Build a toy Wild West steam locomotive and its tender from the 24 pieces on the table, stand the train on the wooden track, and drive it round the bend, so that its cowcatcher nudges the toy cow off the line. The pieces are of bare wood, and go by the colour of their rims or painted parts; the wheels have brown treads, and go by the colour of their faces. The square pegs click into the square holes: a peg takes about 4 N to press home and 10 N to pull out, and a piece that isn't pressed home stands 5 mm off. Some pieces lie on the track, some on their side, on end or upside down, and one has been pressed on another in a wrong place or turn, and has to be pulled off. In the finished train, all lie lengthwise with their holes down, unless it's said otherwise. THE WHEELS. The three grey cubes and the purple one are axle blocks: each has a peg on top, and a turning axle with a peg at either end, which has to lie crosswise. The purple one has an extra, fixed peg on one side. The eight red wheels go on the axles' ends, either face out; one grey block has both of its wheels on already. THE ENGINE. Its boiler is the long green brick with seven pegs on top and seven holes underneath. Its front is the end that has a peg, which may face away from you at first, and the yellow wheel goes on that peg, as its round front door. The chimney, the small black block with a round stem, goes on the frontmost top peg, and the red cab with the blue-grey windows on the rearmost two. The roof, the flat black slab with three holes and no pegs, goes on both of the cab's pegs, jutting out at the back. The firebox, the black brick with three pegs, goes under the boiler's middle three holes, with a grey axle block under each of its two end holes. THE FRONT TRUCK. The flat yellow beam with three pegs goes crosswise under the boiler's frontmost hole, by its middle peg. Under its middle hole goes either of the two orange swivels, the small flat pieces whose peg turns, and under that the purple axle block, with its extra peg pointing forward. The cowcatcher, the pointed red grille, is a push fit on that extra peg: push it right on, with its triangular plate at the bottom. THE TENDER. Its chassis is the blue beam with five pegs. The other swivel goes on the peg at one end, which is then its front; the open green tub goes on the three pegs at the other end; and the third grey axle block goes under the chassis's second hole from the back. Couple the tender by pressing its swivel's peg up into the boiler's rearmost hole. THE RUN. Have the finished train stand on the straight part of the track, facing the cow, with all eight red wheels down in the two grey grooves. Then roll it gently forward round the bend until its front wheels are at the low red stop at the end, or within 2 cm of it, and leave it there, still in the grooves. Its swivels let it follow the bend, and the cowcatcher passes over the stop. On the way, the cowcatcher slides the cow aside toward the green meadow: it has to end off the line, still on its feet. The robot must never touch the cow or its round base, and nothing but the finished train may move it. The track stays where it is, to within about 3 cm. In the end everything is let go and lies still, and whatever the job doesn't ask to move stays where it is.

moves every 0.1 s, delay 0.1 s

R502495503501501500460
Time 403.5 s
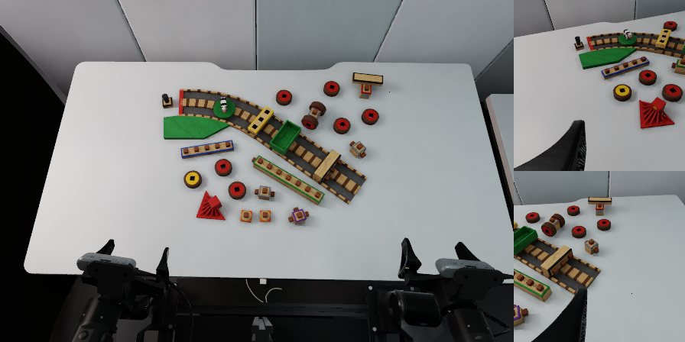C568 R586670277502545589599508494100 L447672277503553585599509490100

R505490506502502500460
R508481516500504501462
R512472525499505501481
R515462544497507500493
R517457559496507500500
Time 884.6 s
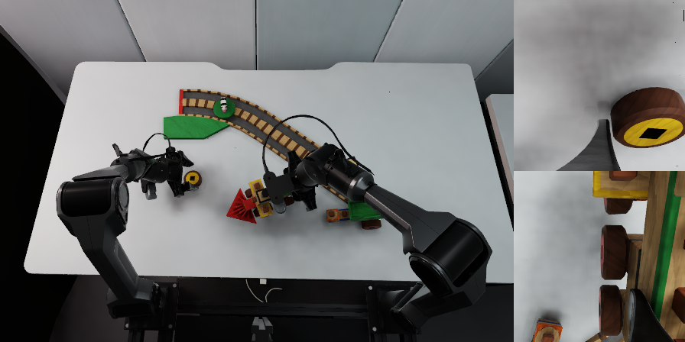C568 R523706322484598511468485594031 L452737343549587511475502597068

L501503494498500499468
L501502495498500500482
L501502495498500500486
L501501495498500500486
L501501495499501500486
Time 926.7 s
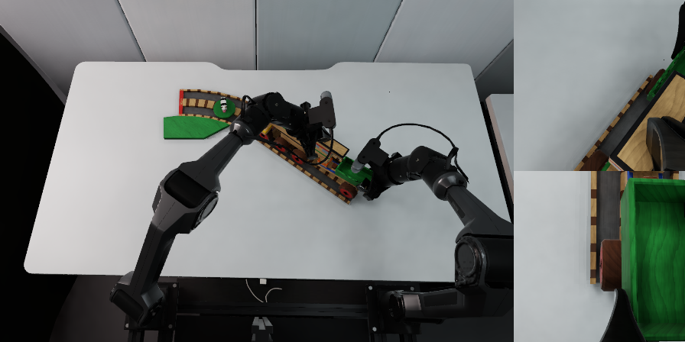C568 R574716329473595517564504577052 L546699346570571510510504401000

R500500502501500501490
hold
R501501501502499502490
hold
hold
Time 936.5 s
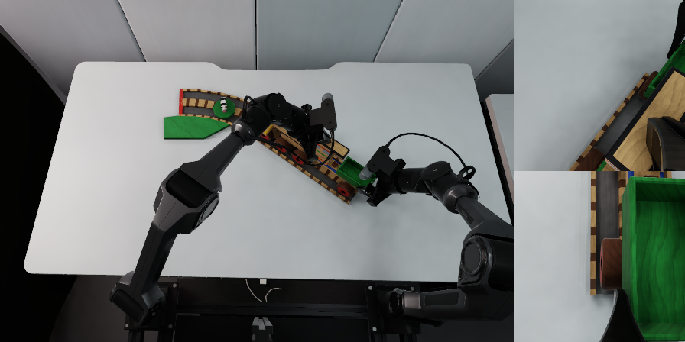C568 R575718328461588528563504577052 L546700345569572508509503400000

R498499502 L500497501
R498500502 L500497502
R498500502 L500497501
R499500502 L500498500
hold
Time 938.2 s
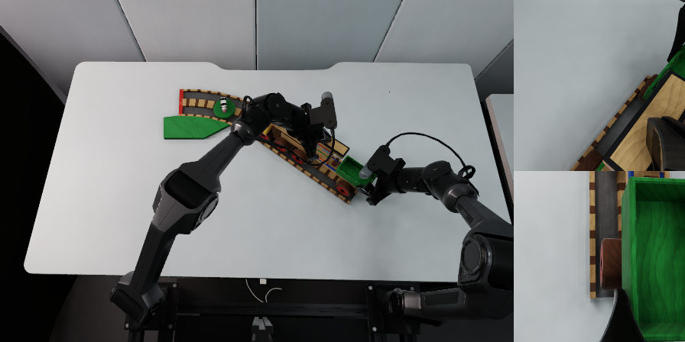C568 R575718329460587529564504577055 L546698345569571509511502401000

R500502498499500500505 L464466516501492501500
R500504494 L439468525501486502500
R500505493 L419475526500482504500
R500505493 L411481522499481504500
R500505493 L410485513498480504500
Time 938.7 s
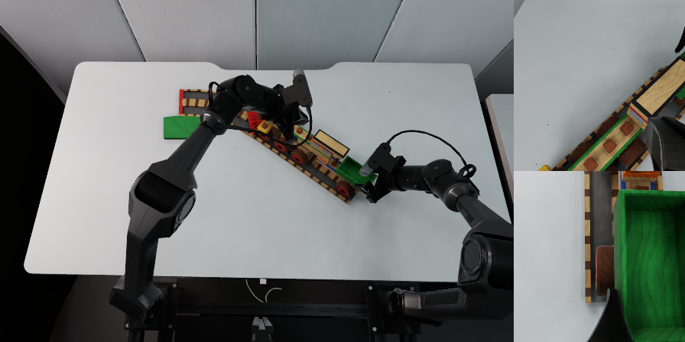C568 R575717330460586530564504576061 L524684354566572522529503404000

R500504494 L410487507498480504500
R500503496 L409489497499480504500
R500501498 L409492490499479504500
L411496481498479504500
L413499474498478504500
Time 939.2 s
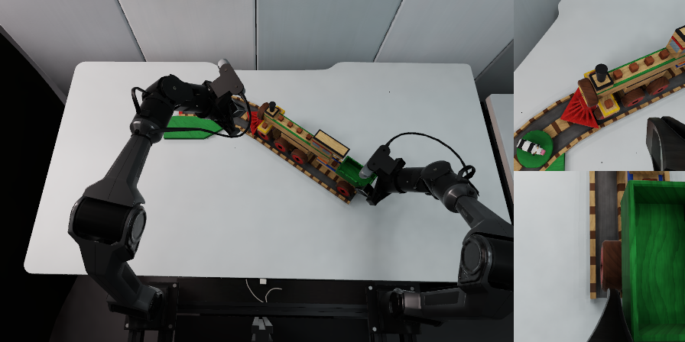C568 R575718329460587528564505577061 L491678354555575537554502416000

L417504464498477504500
L420508457498477504500
L427514448497476503500
L432519443497476503500
L442526436496475503500
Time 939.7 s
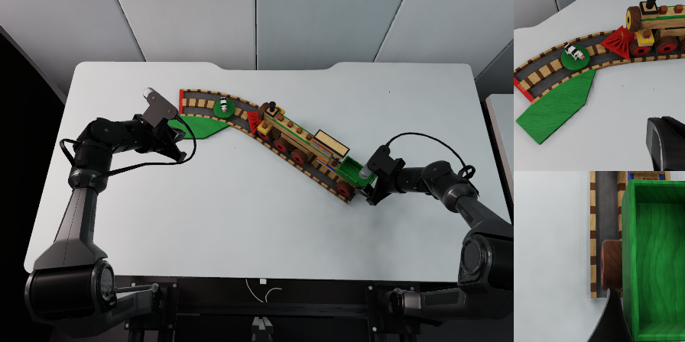C568 R575718329460587528564505577061 L455680335535578552581501442000

L449531432496474503500
L461537431496474502500
L469542432495475502500
L480537447496480501500
L488531460496485501500
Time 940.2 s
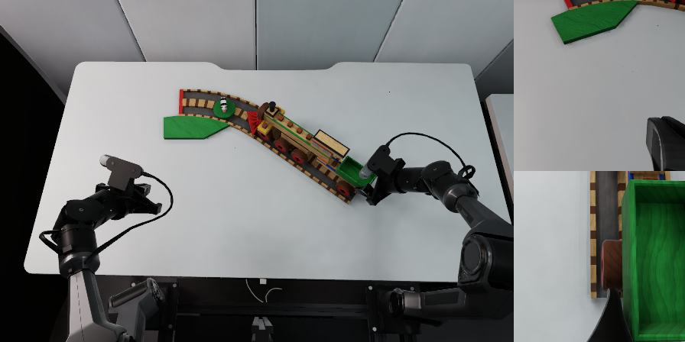C568 R575718329460587528564505577061 L440693311515581557596501473000

L493520476498491501500
L495512486498495501500
L497506493
L498503497
L499503498
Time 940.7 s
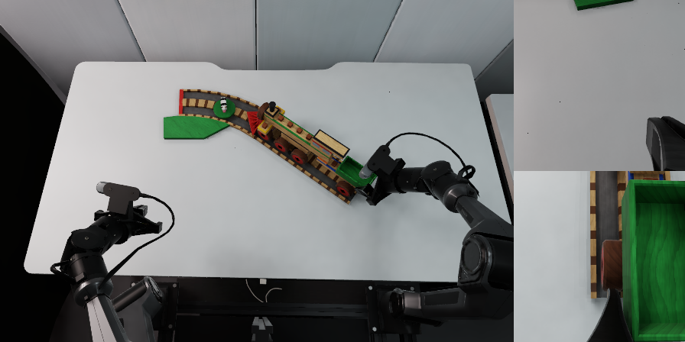C568 R575718329460587528564505577061 L438699304508582557599501484000

L499503498
L499503498
L499503498
L499502499
hold
hold
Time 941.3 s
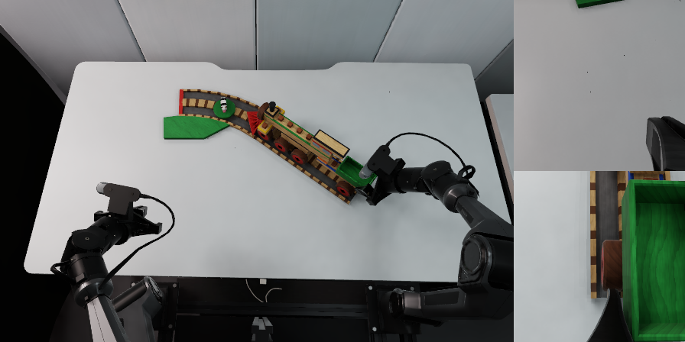C568 R575718329460587528564505577061 L437699303508582557599502484000

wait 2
R500501501
R500501501501499499500
R500501501501499499480
R501501501501500499480
R501501502501500499490
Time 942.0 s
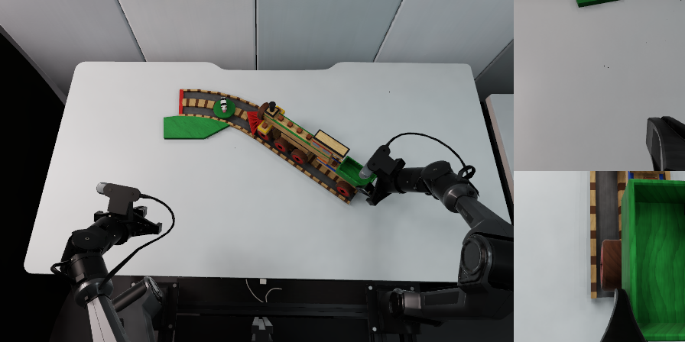C568 R575718329460587528564505577052 L437699303508582556599502484000

R501501502501500499490
R501501501500500499490
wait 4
R499502502500499500490
R497504503
R493504506
R489504509
R485504512
R483504514
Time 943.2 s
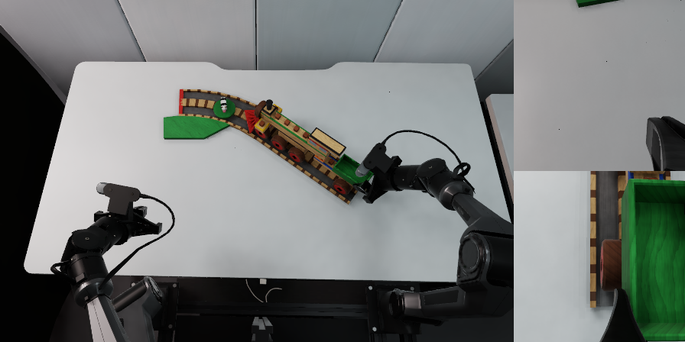C568 R571718331460587529563504577052 L437699303508582556599502484000

R482504514
R482504514
R482504514
R482504514499501499490
R481504514499502499490
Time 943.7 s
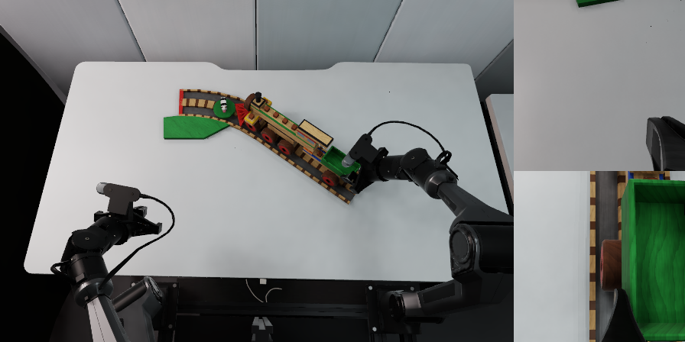C568 R563718338460587529563504577052 L437699303508582556599502484000

R481504514
R481504514499503500490
R481504513499503500490
R481504513499504500490
R480504513499504500490
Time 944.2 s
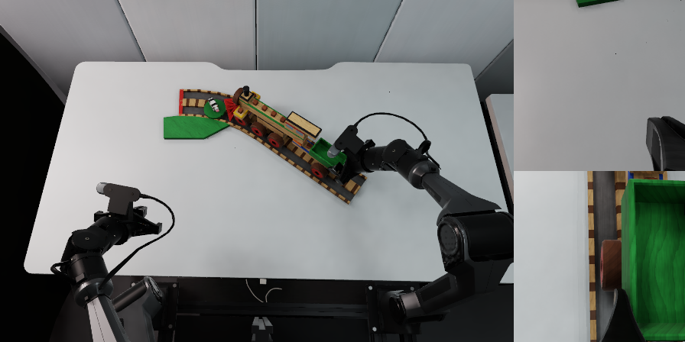C568 R556718343461587530566503575052 L437699303508582556599502484000

R480504514499504500490
R479504514499505500490
R479504514499505500490
R479504514499505500490
R481504513498505500490
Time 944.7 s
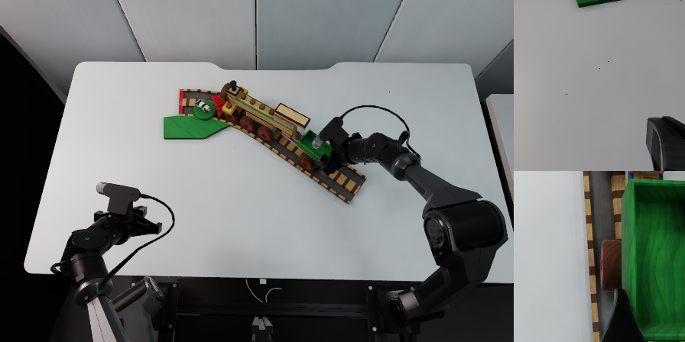C568 R548718349463587532569502573052 L437699303508582557599502484000

R483504512498505501490
R486504510498505501490
R491505506498504501490
R493505505498503501490
R493505504498503501490
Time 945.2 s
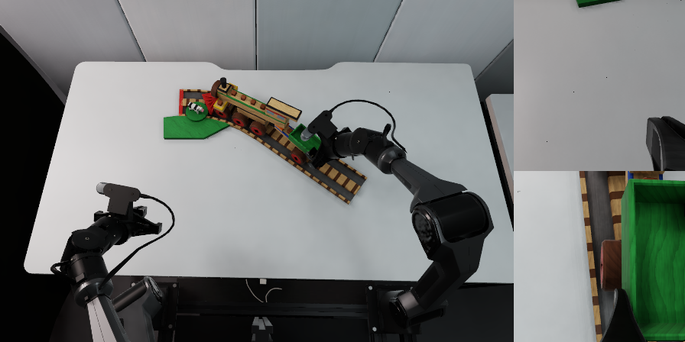C568 R542718353464587533571503570052 L437699303508582557599502484000

R492505505498503501490
R491504505498503501490
R493504503
R494504503
R494504503
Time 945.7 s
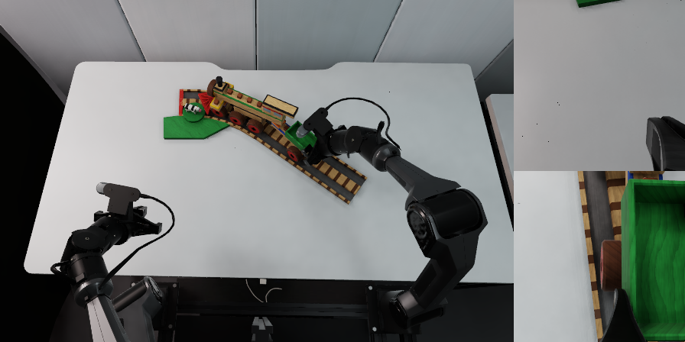C568 R539718355465587534573503569052 L437699303508582557599502484000

R495504502
R497504501
R499504499
R499504499
R500504499
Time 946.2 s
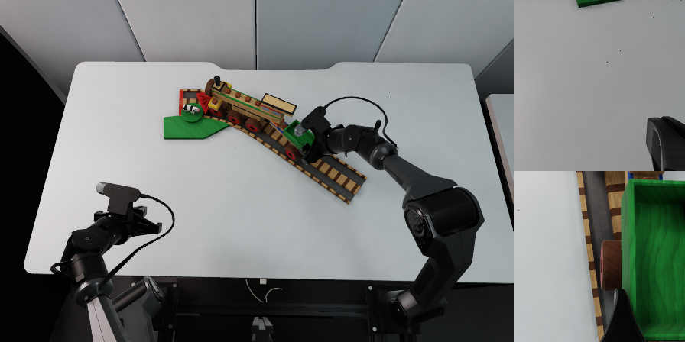C568 R538718356464587534573504568052 L437699303508582557599502484000

R500504499
R500504498
R501503498
R501503498
R501503498
R501503498
R501503498
R501503498
R499503500
R496504502499501499490
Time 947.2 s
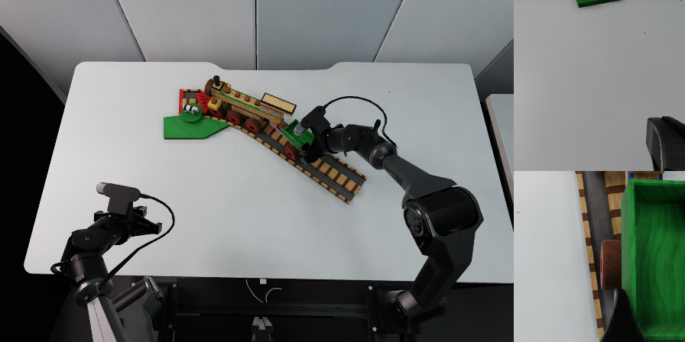C568 R538718356464587534573504568052 L437699303508582557599502484000

R491504505
R487503507
R483503510
R481503512498501499490
R479503513
